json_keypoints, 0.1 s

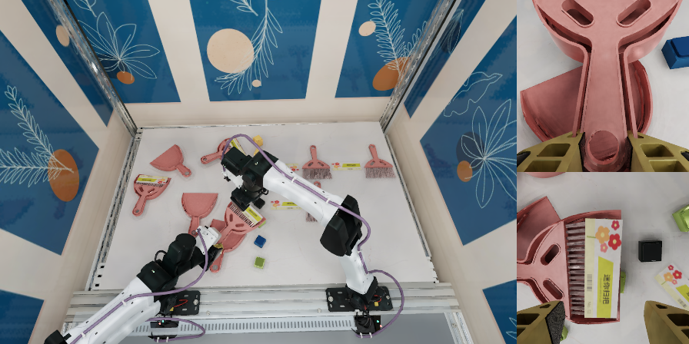R 285 43 164, 15 16 -98, 72 -69 -1, 52. L 173 153 59, 58 -54 -61, -68 -74 1, 23. Camera -140 6 974, 55 0 -84, -2 -100 -1
{"right": {"points": [267.0, 23.6, 280.6, 258.6, 68.2, 163.8, 310.6, 18.0, 163.3]}, "left": {"points": [103.4, 217.7, 132.2, 158.5, 136.6, 59.6, 187.9, 168.5, 59.2]}}

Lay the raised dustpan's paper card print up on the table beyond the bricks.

{"right": {"points": [269.5, 27.1, 273.5, 260.6, 69.9, 155.9, 312.9, 18.5, 156.0]}, "left": {"points": [105.3, 216.5, 140.6, 169.7, 139.9, 73.6, 183.6, 154.3, 73.6]}}
